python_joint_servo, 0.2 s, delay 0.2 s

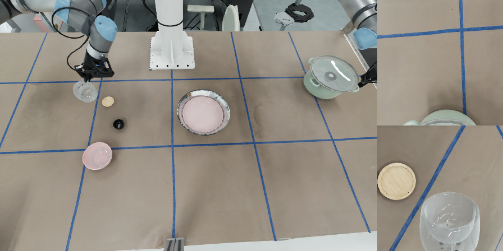R joints 18 -79 127 -128 86 44, 286 -404 122, 11 -59 -80, 48 -67 56, 10. L joints -89 -86 -100 -82 -131 4, 446 834 234, -6 9 -99, -6 -99 -9, 87. Camera 857 24 807, -41 6 -91, 6 100 3
right.servo_j([0.308, -1.380, 2.212, -2.236, 1.509, 0.764])
right.gripper.move(0.010)
left.servo_j([-1.556, -1.499, -1.737, -1.433, -2.283, 0.073])
left.gripper.move(0.087)

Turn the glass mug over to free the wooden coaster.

right.servo_j([0.265, -1.687, 2.300, -1.746, 1.350, 1.062])
right.gripper.move(0.000)
